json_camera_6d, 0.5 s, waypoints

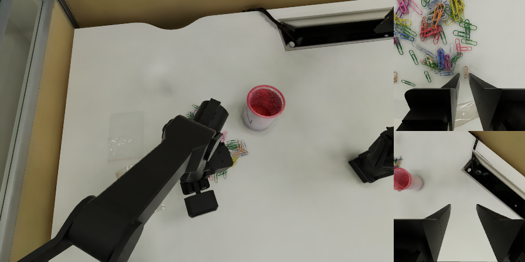R 413 -239 515, -25 18 95, 68 -67 31, 50. L -14 113 568, -1 41 91, 29 87 -39, 17. Camera 598, 0 -39 -92
{"right": {"position": [0.413, -0.239, 0.515], "rotation": [-0.689, -0.724, -0.045, 0.679, -0.666, 0.308], "gripper": 0.050}, "left": {"position": [-0.014, 0.113, 0.568], "rotation": [0.958, -0.257, 0.128, 0.287, 0.873, -0.393], "gripper": 0.017}}

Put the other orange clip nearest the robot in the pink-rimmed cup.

{"right": {"position": [0.413, -0.239, 0.515], "rotation": [-0.689, -0.723, -0.046, 0.679, -0.666, 0.307], "gripper": 0.050}, "left": {"position": [-0.018, 0.122, 0.577], "rotation": [0.958, -0.256, 0.128, 0.286, 0.877, -0.387], "gripper": 0.018}}
